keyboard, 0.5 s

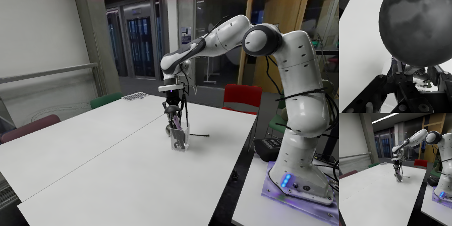R 13 413 858, 6 91 -41, -99 12 12, 42. Camera 657, -2 41 91, 100 5 0

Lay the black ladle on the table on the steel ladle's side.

> x1
